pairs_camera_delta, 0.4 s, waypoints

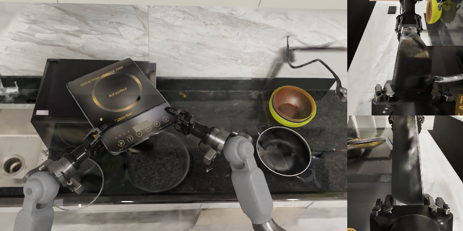R -36 -12 1157, -86 -45 24, 5 -53 -85, 54. L -204 39 1111, 67 -61 42, -5 53 85, 63. Camera 1250, 5 -53 -85

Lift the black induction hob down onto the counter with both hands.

R: position x=+0 y=-9 z=-15 rotation rx=+2.6 ry=-0.6 rz=+0.1 grip=-15 | L: position x=+1 y=-8 z=-14 rotation rx=+2.5 ry=-0.5 rz=+0.4 grip=-24
